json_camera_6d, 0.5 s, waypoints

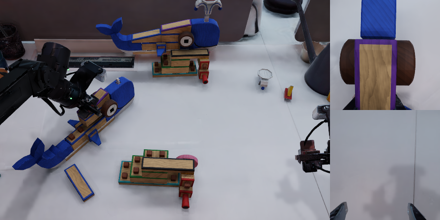R 334 94 631, -7 8 99, 100 -6 8, 60. L -204 -10 792, 30 25 92, 79 48 -38, 31. Camera 707, 1 -64 -77
{"right": {"position": [0.334, 0.094, 0.631], "rotation": [-0.070, -0.994, 0.079, 0.995, -0.065, 0.076], "gripper": 0.060}, "left": {"position": [-0.204, -0.010, 0.792], "rotation": [0.542, -0.839, 0.053, 0.787, 0.484, -0.383], "gripper": 0.031}}

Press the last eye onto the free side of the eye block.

{"right": {"position": [0.334, 0.094, 0.631], "rotation": [-0.071, -0.994, 0.079, 0.995, -0.065, 0.075], "gripper": 0.059}, "left": {"position": [-0.204, -0.007, 0.798], "rotation": [0.544, -0.837, 0.050, 0.785, 0.487, -0.384], "gripper": 0.019}}
